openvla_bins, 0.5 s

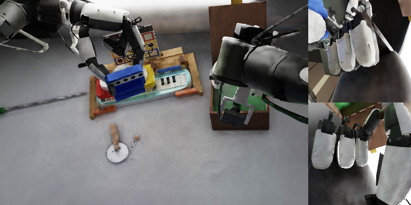R 136 -47 745, -59 -10 80, -78 30 -54, 10, tips 40 92 66, 42 56 72, 22 76 5, 36 77 -8, 48 76 -26. L -61 -59 723, 32 82 -47, 94 -32 6, 42, tips 36 -100 66, 37 -31 69, 23 -70 6, 37 -68 -8, 51 -65 -21. Camera 719, -22 -59 -77

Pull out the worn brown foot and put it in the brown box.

154 120 141 126 162 65 0 128 128 128 128 128 128 128 128 128 128 128 128 128 128 128 128 128 128 128 128 128 0 128 128 128 128 128 128 128 128 128 128 128 128 128 128 128
